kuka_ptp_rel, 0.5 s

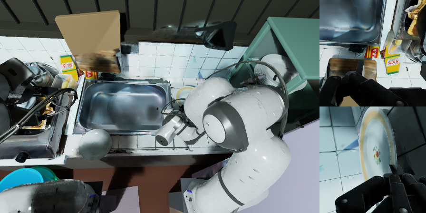R joints 13 19 12 -150 -116 118 76, 481 -256 165, 75 -49 -44, -36 25 -90, 4. L joints 4 -64 7 -159 3 127 5, 352 369 516, 51 2 -86, -3 100 1, 88. Camera 1 -3 1054, 48 -10 -87, -4 -100 9

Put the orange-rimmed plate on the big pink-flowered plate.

R: PTP_REL {A1 0.73, A2 -7.30, A3 0.02, A4 5.89, A5 26.14, A6 -5.87, A7 -14.35}
R: GRIP(0.0)
L: GRIP(88.8)
